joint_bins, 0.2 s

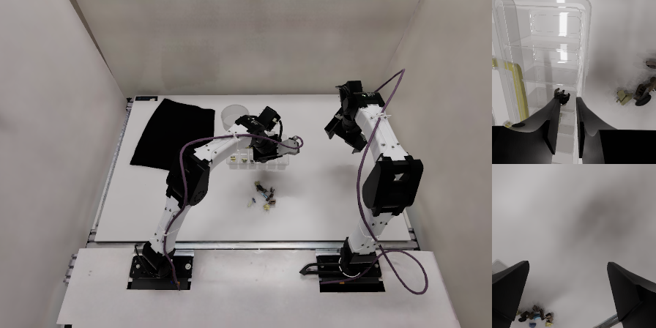R joints 2 106 100 -68 17 44, 388 -316 166, 29 -29 -91, -70 -71 1, 86. L joints -41 130 116 -52 11 48, 384 -43 78, 17 -41 -90, -98 -1 -18, 18. Camera -183 23 954, 52 1 -85, 0 -100 -1

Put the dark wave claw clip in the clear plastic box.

128 128 128 128 128 128 254 128 129 124 134 128 128 34
